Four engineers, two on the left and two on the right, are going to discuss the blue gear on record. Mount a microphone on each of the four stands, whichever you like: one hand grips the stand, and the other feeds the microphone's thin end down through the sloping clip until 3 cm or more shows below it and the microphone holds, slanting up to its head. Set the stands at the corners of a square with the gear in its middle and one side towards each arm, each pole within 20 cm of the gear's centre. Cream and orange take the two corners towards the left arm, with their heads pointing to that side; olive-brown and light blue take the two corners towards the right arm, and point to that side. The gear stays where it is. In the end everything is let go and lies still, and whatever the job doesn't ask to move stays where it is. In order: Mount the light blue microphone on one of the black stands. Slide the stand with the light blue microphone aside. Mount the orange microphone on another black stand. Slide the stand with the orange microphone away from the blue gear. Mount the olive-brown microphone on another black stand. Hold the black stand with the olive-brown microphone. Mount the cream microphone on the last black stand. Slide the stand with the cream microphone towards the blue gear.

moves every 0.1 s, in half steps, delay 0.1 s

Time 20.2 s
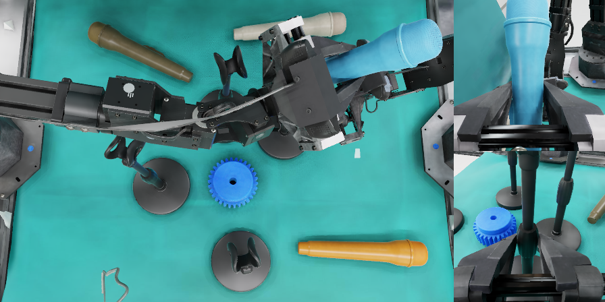C578 R523667302408528474473499596023 L543618305586524544536532412032

L483522497
L486520498
L488520497
L488518497
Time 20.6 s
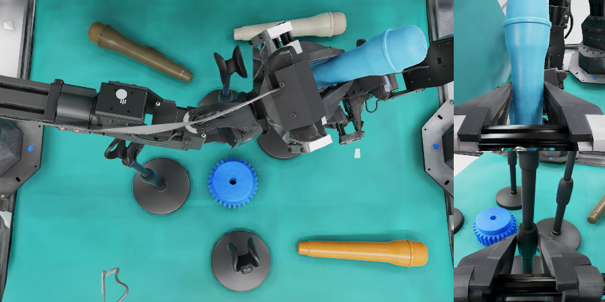C578 R523667302408528474473499596023 L540621305586524544536532412032

L487518499
L487520499
L491522500
L494522501
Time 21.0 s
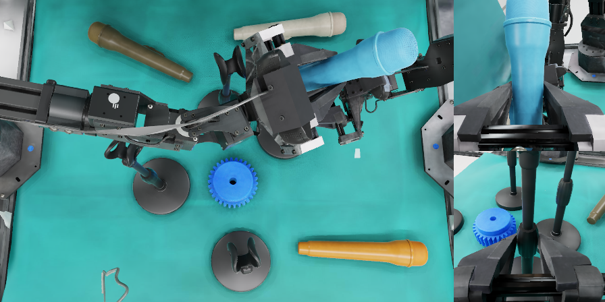C578 R523667302407528474473499596023 L538621304587523544536533412032

R504502498 L498520501
R502502499 L499520503
R504502498 L499518503
R502502499 L499518503
L501520502
L500516500
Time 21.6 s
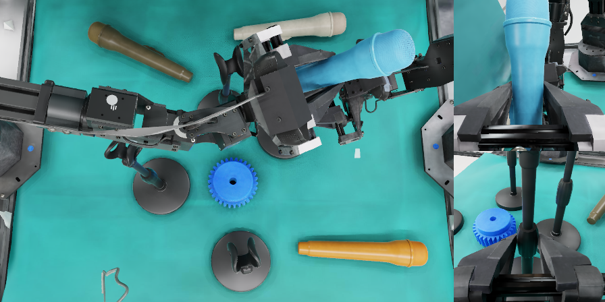C578 R523667302407528474473499596023 L538621304587523544536533413032

L501516502
L501516502
L502514504
L501512502
L502512499
L501512502
L503510501
L503510501
L503508501
L503508501
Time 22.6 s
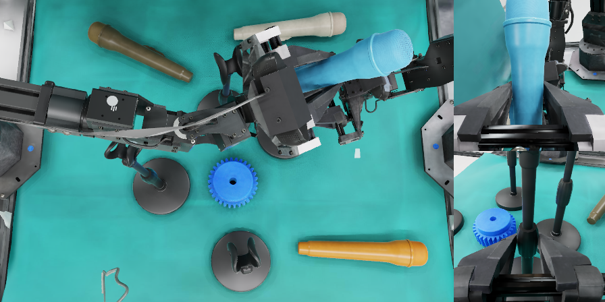C578 R523667302407528474473499596023 L537622304586523545536533413032

L502506499
L503508501
L502506499
L501506502
L502504499
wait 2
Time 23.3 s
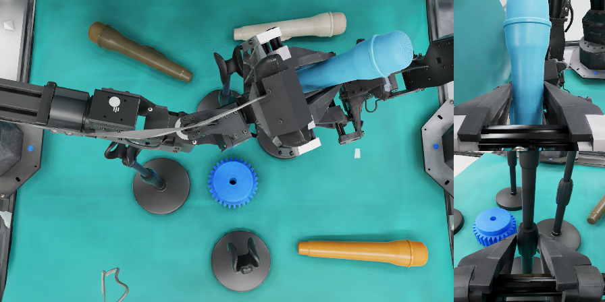C578 R523667302407528474473499596023 L537623305586524545536534413032

hold
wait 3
L500496500
R501500497500500500540 L499498498500500500539
R499500498500500500540 L499498498500500500539
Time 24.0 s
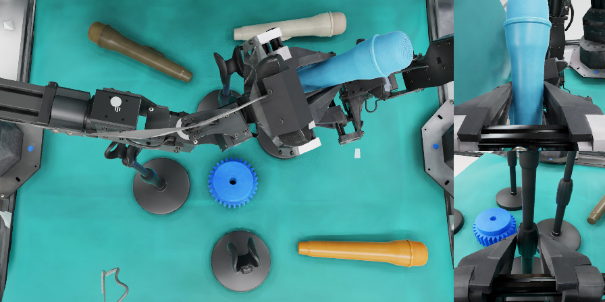C578 R523668302408528474473499596029 L538624305586524545536533413038

R500498500499500503540 L499494498500500500532
R496494502499502503522 L500488500501500497512
R496492502499502503507 L501486497
R498494501 L500486500
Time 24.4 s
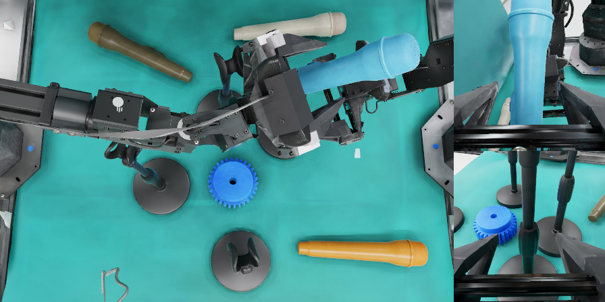C578 R523668302408528474473500596069 L537625305586525545536534413070

R500496500 L500488500
R500494500 L501488497
R500496500 L501490497
R527496508 L474484485
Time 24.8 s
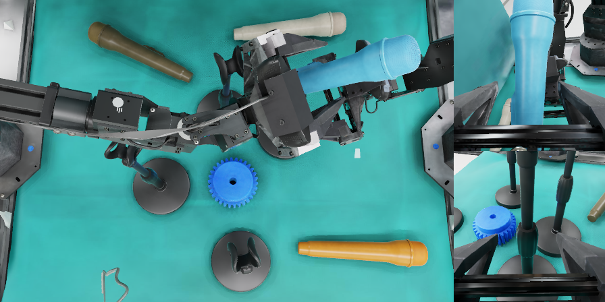C578 R523668302408528474473500596069 L537625305586525545536534413070

R557496514 L448478471
R577498525 L428470460
R555500520 L447474460
R541504488508486499500 L463490466509500505500
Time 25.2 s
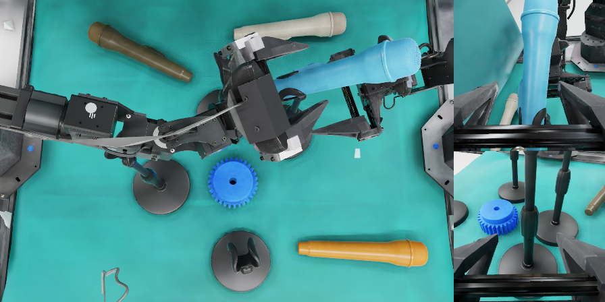C578 R533667305407527475474499597069 L529621301586524545536534413070

R534508459514470498500 L473506468518496512500
R536512449519462498500 L469510465524492514500
R535510451522462499500 L470514457524494515500
R532512453522460499500 L469520459524494515500
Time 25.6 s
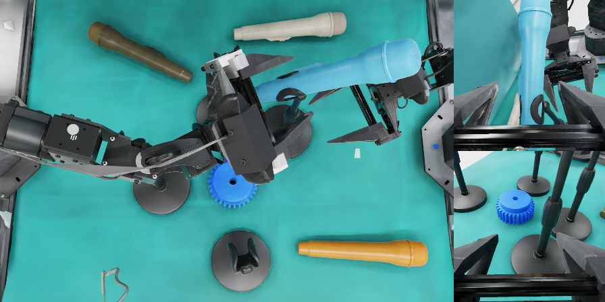C578 R539668296414532460454489588069 L525621296582523552538546420070

R530512454522460499500 L469530465525494517500
R523512457522458499500 L472540471524494515500
R515508460522458501500 L474548472524496515500
R511506460522458501500 L475554474523498516500
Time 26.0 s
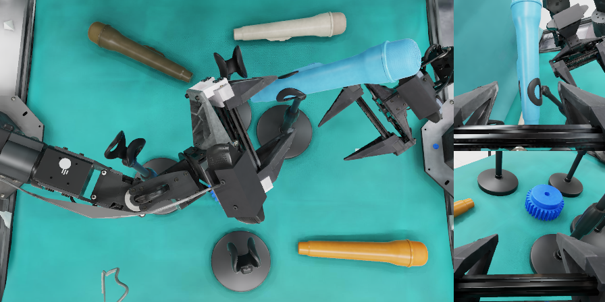C578 R544670287426538444435480573069 L519624292578522559538558428070

R508506459522458501500 L476558476520498515500
R507506462521456502500 L479560477516500512500
R504506465521456502500 L480560478516502511500
R505506467521458502500 L483558477510506507500
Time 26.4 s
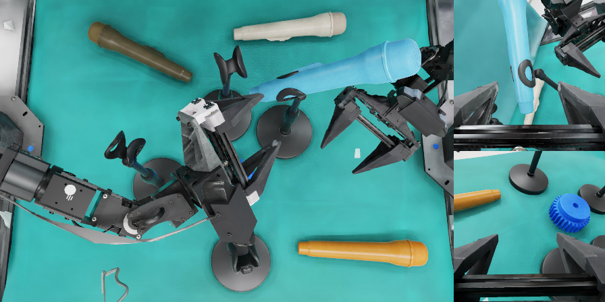C578 R546671278442546432419471550069 L516630289576521562535567435070

R504508465521458502500 L486558478506506504500
R504508465521458502500 L488556473503510501500
R504510470522458501500 L491552469498512501500
R505510472522458501500 L492552466496512500500
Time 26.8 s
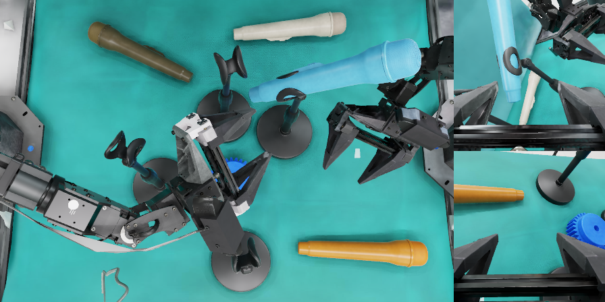C578 R549672271460554426409465523069 L514637285579519559533567433070

R505510472520458500500 L490548463493510499500
R507510471520460500500 L485550456490508498500
R507510471520460500500 L482548455490504498500
R507508471520458500500 L474546450492498497500
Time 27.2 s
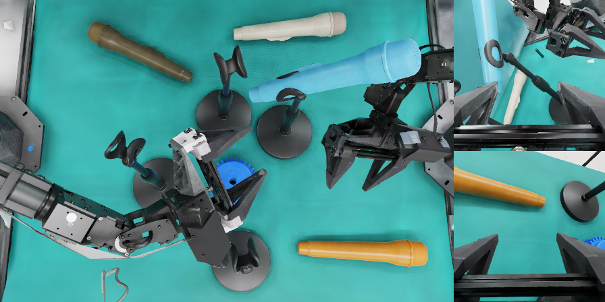C578 R552674265477562425407463498069 L513642280582520554533561428070

R506508473521458502500 L465546450494494496500
R506508473521458502500 L455544448496488495500
R505508472521460502500 L449542450496484495500
R505508472521460502500 L441540452495478493500
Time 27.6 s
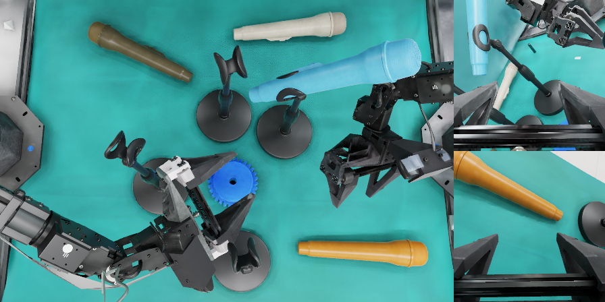C578 R555676259498572430412465467069 L506648271579519558541555427070

R505508472521460502500 L438534453495476489500
R506508473521460502500 L435530457494474487500
R506508473521460502500 L432532460494474487500
R506506473521458504500 L433530468491474484500
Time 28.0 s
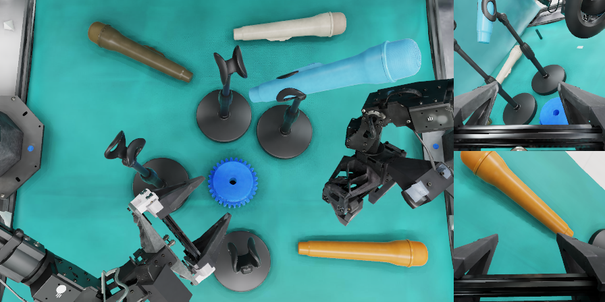C578 R559678254514580441424470442069 L495652264570516569556547432070

R506506473519458504500 L436530474490474483500
R505506472519460504500 L439532481489474481500
R505506472521460504500 L441532485487472482500
R503506472521460504500 L441532491487474482500
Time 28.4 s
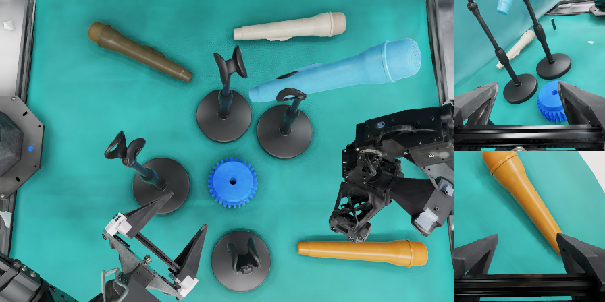C578 R563680249526586457443478421069 L484657261560515579572533439070

R505506472519458504500 L441532495489474481500
R505506472519458504500 L442534502489474481500
R505504472520460506500 L443534504492472482500
R503504472519462504500 L447532508493474484500
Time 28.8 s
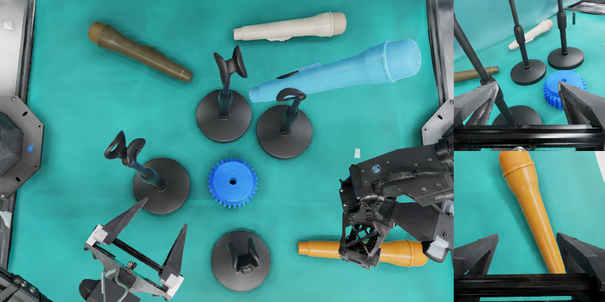C578 R566681245534591475465488407069 L475662261548515587585516450070

R500504476516468506500 L454528510494478485500
R500502480513472505500 L463524510495482489500
R496502486508484503500 L475516507500490496500
R492500488506488504500 L478516505501492497500
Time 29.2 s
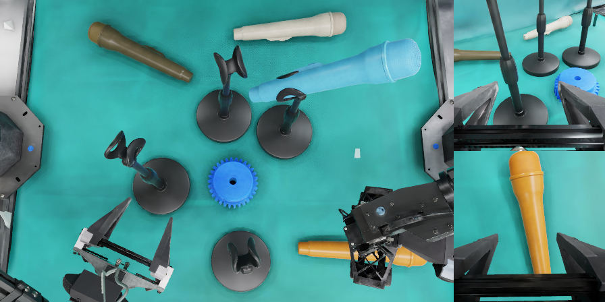C578 R569682242536593489482495402069 L469665262539516591592506460070

R492500488506488504500 L477516508501492497500
R494500485506488504500 L477516508501492497500
R496500486506488504500 L475516509501492497500
R494500487506488504500 L476516511504492498500
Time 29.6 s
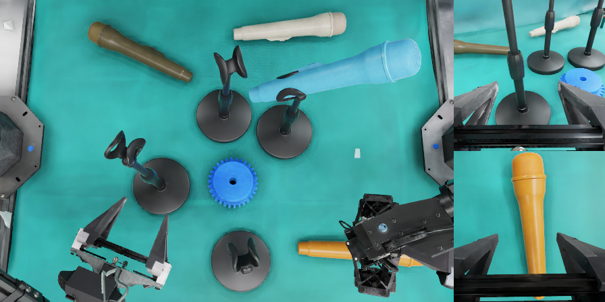C578 R569683242536593494488498401069 L467666263535517592593501464070

R494500487506488504500 L474516511504492498500
R494498487504490505500 L478516510504494500500
R493500490502494504500 L482512508505496502500
R490498491 L485510506506498504500
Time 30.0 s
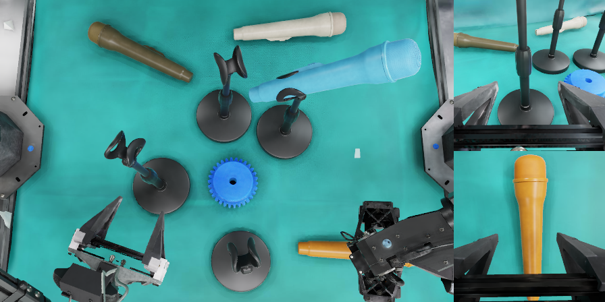C578 R570683240536593500495502400069 L465667264532518593595497468070

R489498494 L487508506506498504500
R489498494 L489508505507500506500
R489498494 L490508507507500506500
R492500497 L493506503506500504500
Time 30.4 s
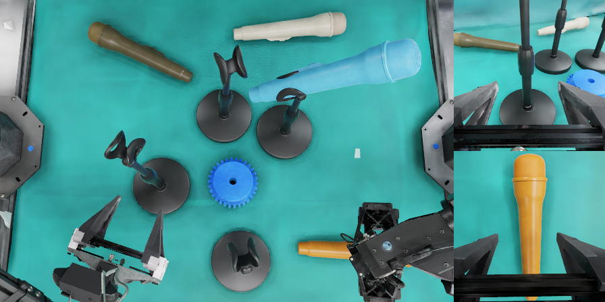C578 R570683240535594500496502400069 L464668264531517594595498469070

R495498498 L495504502
L496502500
hold
hold
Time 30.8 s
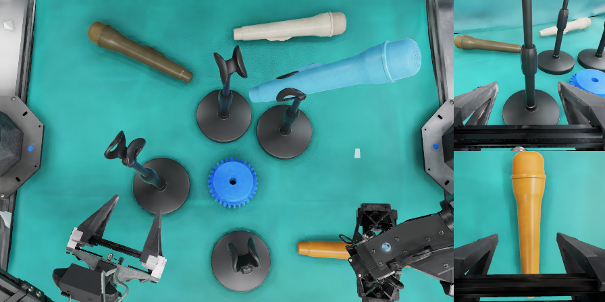C578 R569683240534594500496501400069 L463668264531515594595499469070

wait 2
R510524498 L507500521
R517544499 L513500538
R527552501 L518498547
R528546503 L520494546497500497500
R526540504 L517488538496500495500
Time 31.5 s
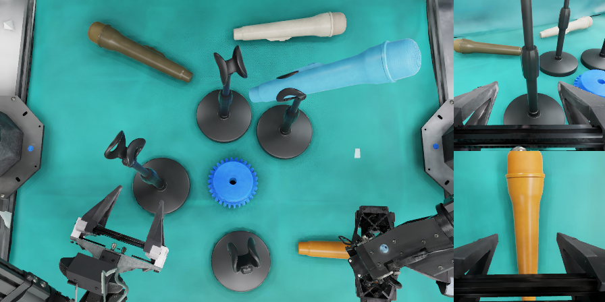C578 R570689239533594499495501400069 L464670269531514594595502468070

R523534503 L515486528496500495500
R522528505 L513488525496500495500
R519524504 L512488523496498495500
R520522506 L510488522496498495500
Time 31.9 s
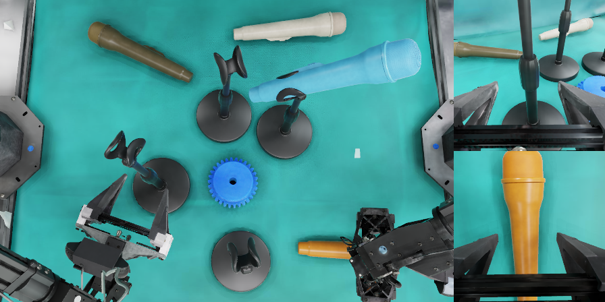C578 R572694239533594499495501400069 L466670274532514594595502467070

R518522507 L510488522496498495500
R518522507 L511488519496500495500
R518518505 L510488517496500495500
R516514506 L508488512496498495500
